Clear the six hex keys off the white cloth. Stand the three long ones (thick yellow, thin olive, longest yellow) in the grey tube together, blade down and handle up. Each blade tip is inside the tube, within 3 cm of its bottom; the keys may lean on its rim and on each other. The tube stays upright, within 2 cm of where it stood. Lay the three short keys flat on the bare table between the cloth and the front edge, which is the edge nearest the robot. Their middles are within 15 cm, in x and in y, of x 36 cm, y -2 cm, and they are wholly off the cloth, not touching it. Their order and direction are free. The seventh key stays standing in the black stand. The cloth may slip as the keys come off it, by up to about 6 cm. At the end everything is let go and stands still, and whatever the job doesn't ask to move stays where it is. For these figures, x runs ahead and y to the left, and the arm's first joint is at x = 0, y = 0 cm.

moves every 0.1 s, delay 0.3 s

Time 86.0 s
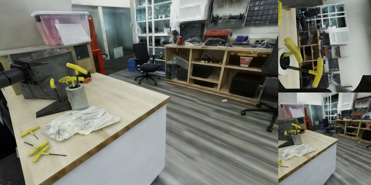C526 R389534401532499595509401495055

R500503500
R500503500
hold
hold
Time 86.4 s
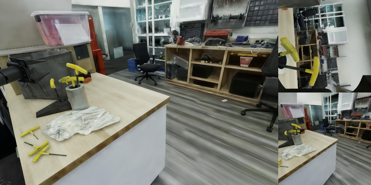C526 R389533400532498595509401494055

hold
hold
hold
hold
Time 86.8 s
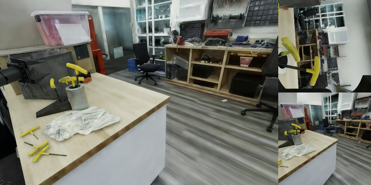C526 R389533400532498595509401494055

hold
hold
hold
hold
